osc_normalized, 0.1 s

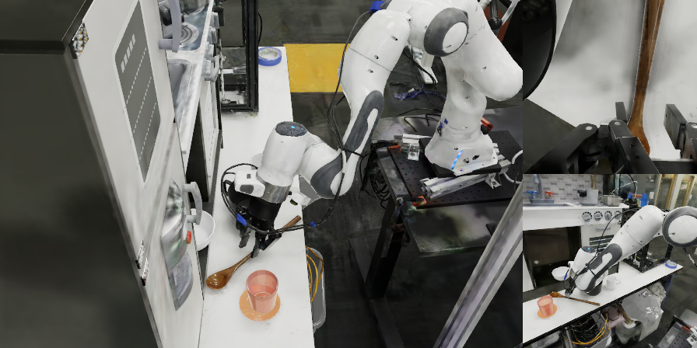R 672 318 44, 32 23 -92, -59 81 -1, 38. Camera 741 1086 1069, -9 -71 -70, -99 13 0

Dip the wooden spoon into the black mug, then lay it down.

[0.001, 0.000, -0.026, 0.000, 0.000, 0.000, 0.13]
